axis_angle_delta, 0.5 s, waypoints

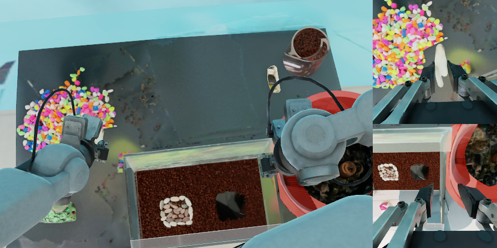R 203 -137 225, -4 1 -100, -26 -97 0, 40. L 433 186 72, 29 -19 -94, -56 -83 -1, 19. Camera 109 97 1338, 22 -9 -97, -37 -93 0

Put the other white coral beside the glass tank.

right position: 0.0 0.0 0.0; gripper: 4.0
left position: -4.9 2.9 -1.2; rotation: -0.16 0.49 -0.86 0.8; gripper: 0.0
